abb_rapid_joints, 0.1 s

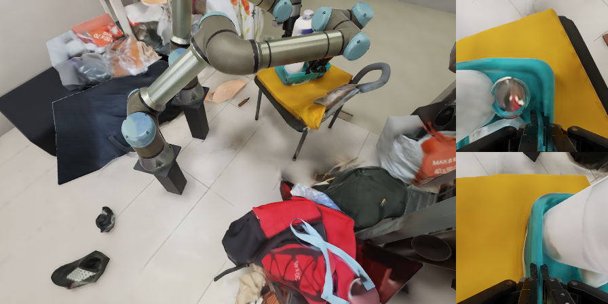R joints 120 -35 36 -78 -73 -5, 571 367 481, -35 15 -93, -50 81 32, 6. L joints 116 -76 107 -121 -109 -5, 461 478 480, 14 -28 -95, -50 81 -31, 7. Camera 473 -548 1157, -19 48 -86, 96 28 -5
T_ROB_R: MoveAbsJ [119.7,-35.1,36.2,-77.9,-73.1,-5.5], vmax, fine, tool0;
T_ROB_R: g_MoveTo 6.1;
T_ROB_L: MoveAbsJ [116.2,-76.4,107.0,-121.2,-108.8,-5.1], vmax, fine, tool0;
T_ROB_L: g_MoveTo 6.7;

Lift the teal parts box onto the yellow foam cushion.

T_ROB_R: g_MoveTo 19.1;
T_ROB_L: g_MoveTo 19.8;
